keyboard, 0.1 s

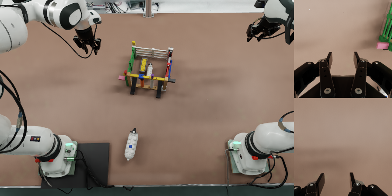R 544 737 588, -1 100 0, 100 1 3, 52. L -305 811 563, -3 98 -17, 99 0 -16, 48. Camera 1055, 0 94 34, 100 0 0

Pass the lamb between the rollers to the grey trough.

L> x1
